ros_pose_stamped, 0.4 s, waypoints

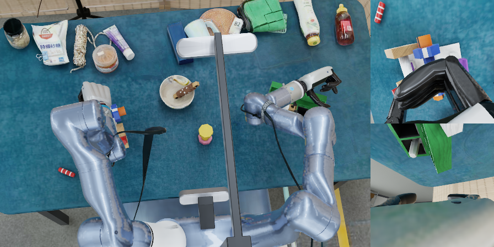R 407 -438 141, -46 -58 -67, 82 -56 -8, 51, tips -8 88 125, -23 128 146, -25 79 89, -39 79 74, -58 82 68. L 432 306 138, -7 15 -99, 100 0 -7, 34, tips 4 94 123, 24 122 145, 24 77 86, 39 75 74, 56 75 66. Camera -133 70 1474, 35 -3 -94, -8 -100 0
right_pose: {position: {x: 0.4070, y: -0.4380, z: 0.1406}, orientation: {x: 0.801, y: 0.443, z: -0.373, w: 0.154}}
right_gripper: {position: 0.0511}
right_thumb: {thumb_x: -0.0084, thumb_y: 0.0883, thumb_z: 0.1251}
right_index: {index_x: -0.0228, index_y: 0.1282, index_z: 0.1460}
right_middle: {middle_x: -0.0248, middle_y: 0.0792, middle_z: 0.0889}
right_ring: {ring_x: -0.0391, ring_y: 0.0793, ring_z: 0.0738}
right_little: {little_x: -0.0575, little_y: 0.0823, little_z: 0.0680}
left_pose: {position: {x: 0.4324, y: 0.3055, z: 0.1385}, orientation: {x: -0.707, y: -0.703, z: -0.027, w: 0.076}}
left_gripper: {position: 0.0335}
left_thumb: {thumb_x: 0.0036, thumb_y: 0.0940, thumb_z: 0.1230}
left_index: {index_x: 0.0239, index_y: 0.1216, index_z: 0.1446}
left_middle: {middle_x: 0.0241, middle_y: 0.0772, middle_z: 0.0863}
left_ring: {ring_x: 0.0394, ring_y: 0.0746, ring_z: 0.0742}
left_little: {little_x: 0.0562, little_y: 0.0755, little_z: 0.0659}

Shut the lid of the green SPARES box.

right_pose: {position: {x: 0.4472, y: -0.3984, z: 0.1341}, orientation: {x: 0.819, y: 0.486, z: -0.299, w: -0.063}}
right_gripper: {position: 0.0486}
right_thumb: {thumb_x: -0.0084, thumb_y: 0.0881, thumb_z: 0.1252}
right_index: {index_x: -0.0228, index_y: 0.1284, index_z: 0.1460}
right_middle: {middle_x: -0.0247, middle_y: 0.0792, middle_z: 0.0887}
left_gripper: {position: 0.0393}
left_thumb: {thumb_x: 0.0035, thumb_y: 0.0941, thumb_z: 0.1228}
left_index: {index_x: 0.0239, index_y: 0.1211, index_z: 0.1445}
left_middle: {middle_x: 0.0241, middle_y: 0.0772, middle_z: 0.0862}
